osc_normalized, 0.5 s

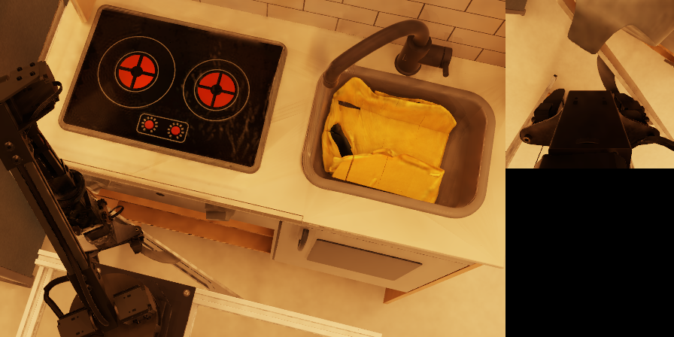R 98 71 -135, -8 -4 -100, 49 -87 -1, 56. Camera -10 -163 796, 28 6 -96, 21 -98 0

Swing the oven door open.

[-0.113, 0.149, -0.014, -0.346, 0.194, -0.358, -1.00]
